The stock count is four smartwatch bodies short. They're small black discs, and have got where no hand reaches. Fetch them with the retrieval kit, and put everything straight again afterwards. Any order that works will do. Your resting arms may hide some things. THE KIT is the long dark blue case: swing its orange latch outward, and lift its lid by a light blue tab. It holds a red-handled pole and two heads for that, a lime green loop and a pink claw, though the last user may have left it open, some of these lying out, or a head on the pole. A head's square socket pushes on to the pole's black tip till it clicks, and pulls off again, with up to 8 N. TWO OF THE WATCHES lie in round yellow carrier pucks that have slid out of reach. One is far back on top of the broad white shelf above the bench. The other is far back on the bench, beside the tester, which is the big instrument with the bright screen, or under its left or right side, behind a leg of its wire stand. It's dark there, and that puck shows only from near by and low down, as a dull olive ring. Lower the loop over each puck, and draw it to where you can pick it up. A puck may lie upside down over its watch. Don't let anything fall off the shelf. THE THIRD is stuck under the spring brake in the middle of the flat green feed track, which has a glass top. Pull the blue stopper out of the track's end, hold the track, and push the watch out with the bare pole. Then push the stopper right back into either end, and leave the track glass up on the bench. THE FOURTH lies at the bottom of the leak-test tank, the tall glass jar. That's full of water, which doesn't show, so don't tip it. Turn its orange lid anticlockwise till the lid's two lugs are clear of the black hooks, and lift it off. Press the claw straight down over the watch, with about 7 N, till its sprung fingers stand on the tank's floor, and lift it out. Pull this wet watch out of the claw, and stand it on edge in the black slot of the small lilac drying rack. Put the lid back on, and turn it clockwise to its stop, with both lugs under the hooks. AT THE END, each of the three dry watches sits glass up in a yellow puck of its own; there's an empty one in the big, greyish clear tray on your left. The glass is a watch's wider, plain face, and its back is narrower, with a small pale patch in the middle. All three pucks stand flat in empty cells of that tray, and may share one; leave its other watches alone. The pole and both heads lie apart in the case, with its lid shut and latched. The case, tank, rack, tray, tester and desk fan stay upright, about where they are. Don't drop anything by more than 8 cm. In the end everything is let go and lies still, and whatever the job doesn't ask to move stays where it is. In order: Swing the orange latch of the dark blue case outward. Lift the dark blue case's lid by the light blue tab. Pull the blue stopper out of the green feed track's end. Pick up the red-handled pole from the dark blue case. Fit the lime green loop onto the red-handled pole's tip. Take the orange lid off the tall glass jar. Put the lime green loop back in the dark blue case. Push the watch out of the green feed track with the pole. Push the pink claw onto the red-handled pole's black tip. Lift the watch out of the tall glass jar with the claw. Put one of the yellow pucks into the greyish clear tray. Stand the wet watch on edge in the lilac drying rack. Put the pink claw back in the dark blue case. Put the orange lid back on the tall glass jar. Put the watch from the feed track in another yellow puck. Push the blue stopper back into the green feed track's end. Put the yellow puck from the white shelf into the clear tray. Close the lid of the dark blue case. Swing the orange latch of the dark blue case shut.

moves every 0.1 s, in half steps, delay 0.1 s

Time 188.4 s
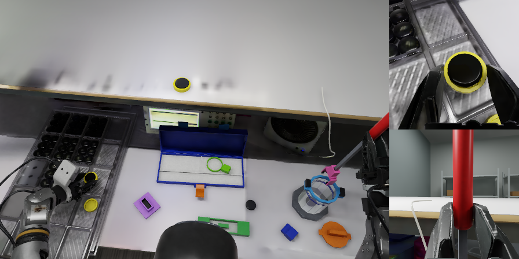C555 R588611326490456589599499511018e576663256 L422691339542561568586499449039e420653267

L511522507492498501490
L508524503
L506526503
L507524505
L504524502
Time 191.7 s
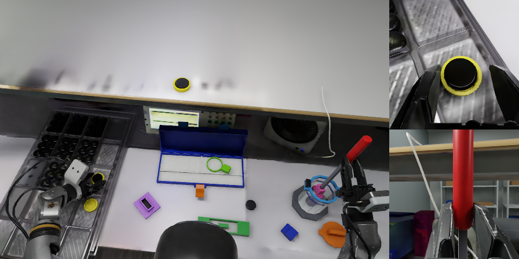C555 R588637327491461592599500510018e567674250 L424698342541563566586498449046e422658270

R498534500
R498532500
R498530500
R498522498
R498520498
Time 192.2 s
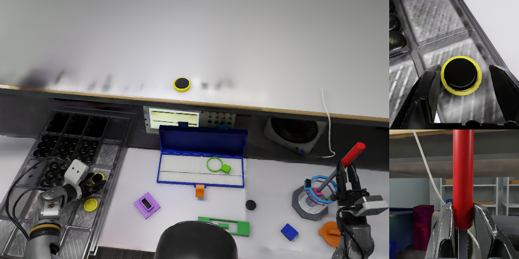C555 R589643327491461592599500510018e565676250 L424698342541563566586498449046e422658270

R498520498
R498522500
R496516500
R496520502
R496524502
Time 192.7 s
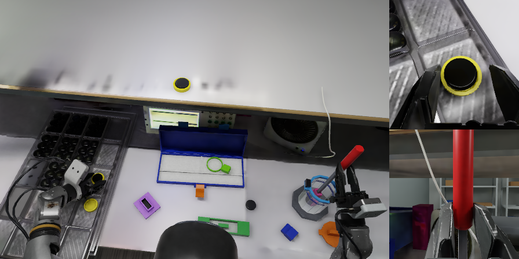C555 R588644326490460591600498510018e564677250 L424698342541563566586498449046e422658270

R496528502
R498528504494498503490
R498524504494498503490
R498520504494498503490
R498520504492498503490
